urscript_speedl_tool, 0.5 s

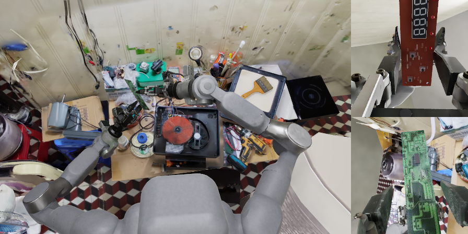R -130 903 537, -83 51 23, 56 76 32, 60. L -146 933 505, 64 -63 44, -55 -77 -31, 39. Camera 1322, 1 90 43, 100 -1 0

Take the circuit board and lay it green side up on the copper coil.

speedl(in_tool([0.001, 0.002, 0.011, 0.00, 0.00, 0.00]), a=5) # right
rq_move(82) # right
speedl(in_tool([0.000, 0.000, -0.001, 0.00, 0.00, 0.00]), a=5) # left
rq_move(184) # left
